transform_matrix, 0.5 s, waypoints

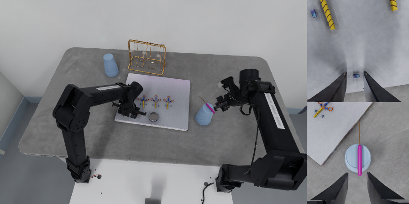R 297 -273 199, 39 26 -88, 54 -84 -1, 23. L 303 135 27, 10 -1 -100, -28 -96 -2, 20. Camera -166 2 853, 57 2 -82, 6 -100 2
right matrix: 0.747 0.541 0.386 0.297 0.474 -0.841 0.261 -0.273 0.466 -0.012 -0.885 0.199; gripper: 0.023
left matrix: 0.955 -0.280 0.095 0.303 -0.280 -0.960 -0.010 0.135 0.094 -0.017 -0.995 0.027; gripper: 0.020

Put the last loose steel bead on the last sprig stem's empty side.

right matrix: 0.747 0.541 0.386 0.297 0.475 -0.841 0.261 -0.273 0.466 -0.012 -0.885 0.199; gripper: 0.024
left matrix: 0.956 -0.282 0.087 0.302 -0.281 -0.960 -0.022 0.134 0.089 -0.003 -0.996 0.025; gripper: 0.000
